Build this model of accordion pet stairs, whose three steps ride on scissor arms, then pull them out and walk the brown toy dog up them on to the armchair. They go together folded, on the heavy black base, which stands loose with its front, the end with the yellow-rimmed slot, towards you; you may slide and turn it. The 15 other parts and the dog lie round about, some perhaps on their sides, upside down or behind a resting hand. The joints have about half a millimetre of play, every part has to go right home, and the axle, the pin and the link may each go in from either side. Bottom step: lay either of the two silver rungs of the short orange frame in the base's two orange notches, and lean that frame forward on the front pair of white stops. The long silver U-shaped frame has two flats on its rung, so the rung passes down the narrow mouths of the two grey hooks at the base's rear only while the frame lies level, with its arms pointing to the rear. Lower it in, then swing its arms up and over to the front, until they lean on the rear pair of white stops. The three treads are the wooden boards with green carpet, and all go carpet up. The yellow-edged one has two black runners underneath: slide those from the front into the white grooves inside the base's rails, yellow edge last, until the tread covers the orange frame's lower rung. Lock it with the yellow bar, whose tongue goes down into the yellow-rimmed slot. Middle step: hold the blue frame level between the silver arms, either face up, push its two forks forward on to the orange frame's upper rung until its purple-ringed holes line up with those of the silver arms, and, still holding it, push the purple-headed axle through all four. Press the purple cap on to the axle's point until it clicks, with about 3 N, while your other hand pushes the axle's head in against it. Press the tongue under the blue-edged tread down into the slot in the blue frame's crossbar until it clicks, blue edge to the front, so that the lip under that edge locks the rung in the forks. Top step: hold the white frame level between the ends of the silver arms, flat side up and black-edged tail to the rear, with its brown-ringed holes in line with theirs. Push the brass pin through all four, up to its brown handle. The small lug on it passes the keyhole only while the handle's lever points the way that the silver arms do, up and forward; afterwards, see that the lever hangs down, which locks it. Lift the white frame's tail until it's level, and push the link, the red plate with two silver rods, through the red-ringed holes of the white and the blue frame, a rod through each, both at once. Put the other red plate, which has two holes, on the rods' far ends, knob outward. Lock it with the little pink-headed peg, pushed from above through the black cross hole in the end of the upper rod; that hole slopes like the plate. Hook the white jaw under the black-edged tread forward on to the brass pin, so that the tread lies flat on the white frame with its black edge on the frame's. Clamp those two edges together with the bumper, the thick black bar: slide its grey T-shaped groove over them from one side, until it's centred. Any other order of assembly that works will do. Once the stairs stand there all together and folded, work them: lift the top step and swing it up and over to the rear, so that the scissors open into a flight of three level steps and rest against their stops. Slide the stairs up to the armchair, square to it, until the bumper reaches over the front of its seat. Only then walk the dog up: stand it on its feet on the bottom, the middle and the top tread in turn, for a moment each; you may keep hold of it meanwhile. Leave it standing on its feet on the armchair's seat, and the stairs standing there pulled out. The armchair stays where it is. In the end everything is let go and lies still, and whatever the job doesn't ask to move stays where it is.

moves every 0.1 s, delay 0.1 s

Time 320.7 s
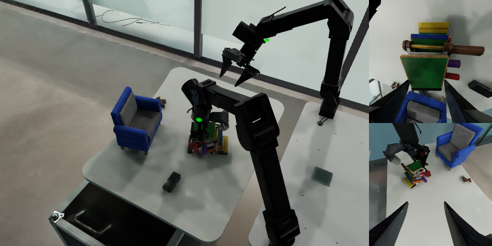C549 R542715489442561446431500573074 L516737448500598520490520403070

L498498494
L499498494
L498499495
L498500495496500500490
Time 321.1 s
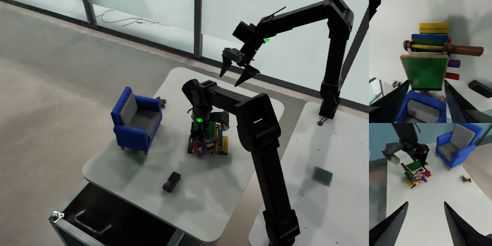C549 R542715489442561446431500573074 L516737447500598522490522403070

L498500496495501500490
L499502497492501501490
L499504497490501501490
L499505497489501502490
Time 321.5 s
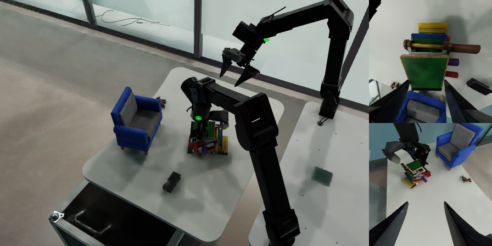C549 R542715489442561446431500573074 L515736447500599517490516402070

L499506498488501502490
L500506498490500501490
L500505498493500501490
L500504499495500501490
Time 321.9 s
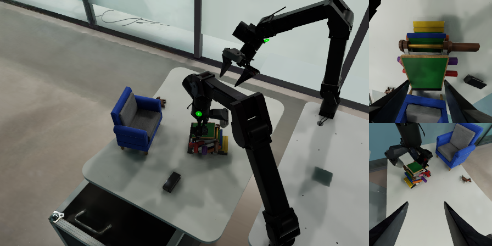C549 R542715489442561446431500573074 L515738448499600505488505401070

L500504500495500501490
L500505500497500500490
L500505500
L499504501499499501490
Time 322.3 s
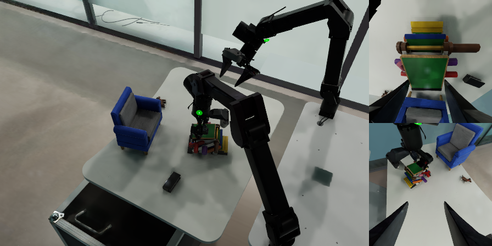C549 R542715489442561446431500573074 L516740448498600500487500401070

L499505501
L500504501
L501501501
L503501500
